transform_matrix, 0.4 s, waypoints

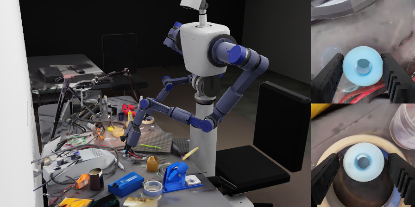R 216 -388 32, 47 -33 -82, -57 -82 0, 46. L 473 51 41, 37 -4 -93, -13 -99 -1, 34. Camera 866 1618 901, -32 -88 -34, -94 34 0
right matrix: 0.674 -0.571 0.467 0.216 -0.467 -0.821 -0.329 -0.388 0.572 0.003 -0.821 0.032; gripper: 0.046
left matrix: 0.920 -0.133 0.369 0.473 -0.128 -0.991 -0.040 0.051 0.371 -0.010 -0.929 0.041; gripper: 0.034

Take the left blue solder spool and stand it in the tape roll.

right matrix: 0.684 -0.546 0.484 0.250 -0.485 -0.836 -0.256 -0.344 0.545 -0.060 -0.837 0.098; gripper: 0.051
left matrix: 0.919 -0.110 0.378 0.464 -0.003 -0.962 -0.272 0.043 0.394 0.249 -0.885 0.116; gripper: 0.023
